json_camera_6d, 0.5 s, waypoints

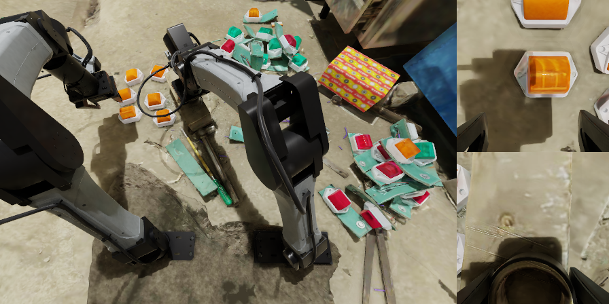R -126 -197 588, -28 -7 96, 84 -50 21, 54. L -371 -155 546, -7 19 98, 93 -33 13, 66. Camera 563, 1 -37 -93
{"right": {"position": [-0.126, -0.197, 0.588], "rotation": [-0.461, -0.864, -0.202, 0.842, -0.498, 0.209], "gripper": 0.054}, "left": {"position": [-0.371, -0.155, 0.546], "rotation": [-0.351, -0.923, 0.157, 0.934, -0.332, 0.132], "gripper": 0.066}}

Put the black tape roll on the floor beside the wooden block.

{"right": {"position": [-0.108, -0.212, 0.570], "rotation": [-0.448, -0.877, -0.172, 0.854, -0.477, 0.208], "gripper": 0.013}, "left": {"position": [-0.384, -0.145, 0.488], "rotation": [-0.342, -0.940, -0.009, 0.930, -0.339, 0.140], "gripper": 0.070}}
